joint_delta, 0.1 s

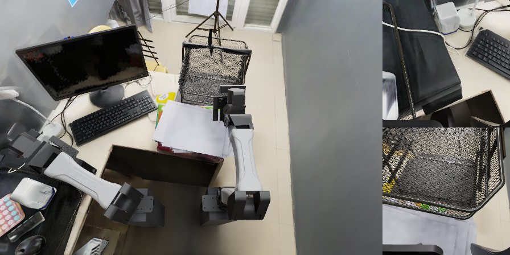R joints -1 72 72 -42 -1 -1, 334 -213 217, 73 0 -68, 0 -100 0, 74. L joints 62 66 79 -72 3 1, 114 403 234, 29 44 -85, 86 -51 4, 74. Camera -121 -48 984, 46 -2 -89, -2 -100 1

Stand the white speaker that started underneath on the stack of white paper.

L439535550521429406499
